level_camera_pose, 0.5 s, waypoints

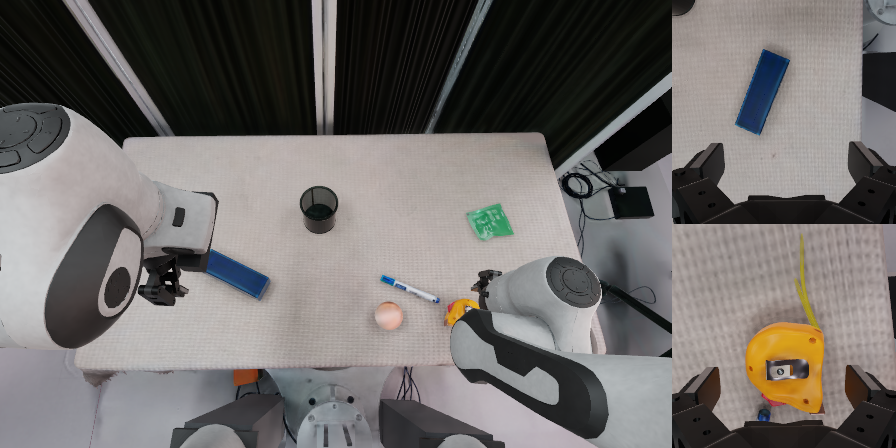R 318 779 101, 0 100 2, -17 2 -98, 85. L -215 540 144, 0 100 0, -5 0 -100, 85. Camera 847, 2 93 36, 100 -3 0
R580695275500600502483502402085 L446635286500600500495500400085

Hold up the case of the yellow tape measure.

R579706276500600500482500402085
